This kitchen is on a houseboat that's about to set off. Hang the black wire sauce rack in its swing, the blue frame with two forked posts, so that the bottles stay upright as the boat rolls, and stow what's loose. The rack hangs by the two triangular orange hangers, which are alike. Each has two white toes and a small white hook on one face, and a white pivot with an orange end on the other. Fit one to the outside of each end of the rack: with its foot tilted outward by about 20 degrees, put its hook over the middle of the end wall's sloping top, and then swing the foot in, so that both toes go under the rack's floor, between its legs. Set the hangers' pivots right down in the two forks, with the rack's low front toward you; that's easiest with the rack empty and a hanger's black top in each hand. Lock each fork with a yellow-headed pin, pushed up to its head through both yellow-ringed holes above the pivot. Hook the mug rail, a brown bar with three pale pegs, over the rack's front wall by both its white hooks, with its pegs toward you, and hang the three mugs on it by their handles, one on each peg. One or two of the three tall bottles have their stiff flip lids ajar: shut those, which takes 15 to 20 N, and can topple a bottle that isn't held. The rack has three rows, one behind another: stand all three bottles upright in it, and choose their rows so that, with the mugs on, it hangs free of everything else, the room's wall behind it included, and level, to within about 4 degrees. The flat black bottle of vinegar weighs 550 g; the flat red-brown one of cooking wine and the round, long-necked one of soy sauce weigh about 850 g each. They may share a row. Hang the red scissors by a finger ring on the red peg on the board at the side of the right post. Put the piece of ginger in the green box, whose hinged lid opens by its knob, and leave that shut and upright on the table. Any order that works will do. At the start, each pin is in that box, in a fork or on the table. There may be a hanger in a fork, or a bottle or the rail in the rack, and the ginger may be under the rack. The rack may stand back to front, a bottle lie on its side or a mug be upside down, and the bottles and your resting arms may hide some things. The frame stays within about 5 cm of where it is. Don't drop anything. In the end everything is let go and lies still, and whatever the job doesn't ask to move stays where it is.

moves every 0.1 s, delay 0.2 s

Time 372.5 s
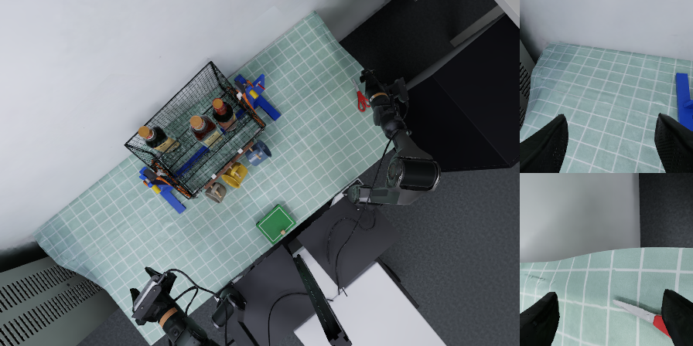C588 R595758346502573568554556437073 L424701186429553547559508581058

R513514454487537527500 L503497502
R504513455488536529500 L502497501
R497512456488536531500 L502497501
R488509459489535533500 L501497501
R482506461490534534500 L501498501
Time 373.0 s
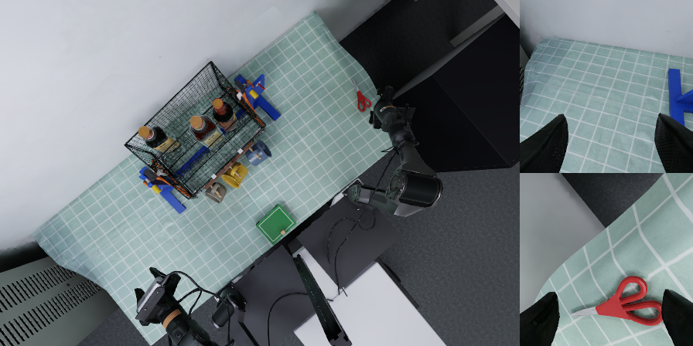C588 R604762330505585552492552415073 L426701186431554548560505580058

R478502470492532535500
R476499477493532535500
R485496500495530533500
R495495519497530530500
R504496529498524522500
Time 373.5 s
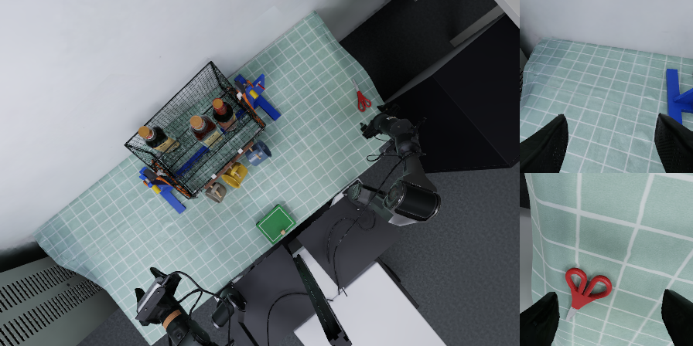C588 R601763317488589544435526429073 L426700187431554548560505580058

R508498530499518516500
R505501518499510509500
R501502508498504506500
R498502503498500504500
R497501502499499503500
